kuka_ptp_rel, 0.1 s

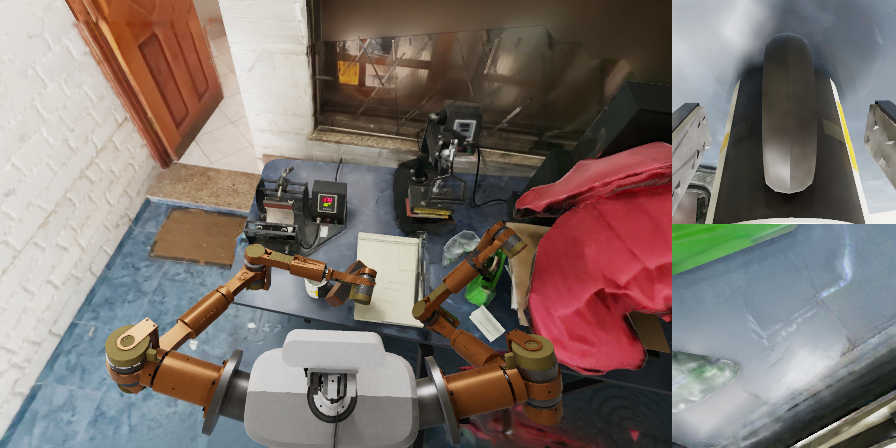R joints 141 -107 -36 -109 -50 129 79, 429 -464 147, 0 -2 -100, -72 69 -1, 84. L joints 14 109 -10 -74 -62 110 21, 367 4 100, 21 34 -92, -84 54 0, 50. Camera -140 -3 1265, 56 1 -83, 4 -100 1

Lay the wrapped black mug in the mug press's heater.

L: PTP_REL {A1 -0.45, A2 -0.39, A3 1.08, A4 -0.04, A5 -0.92, A6 -1.05, A7 -0.24}
L: GRIP(50.3)
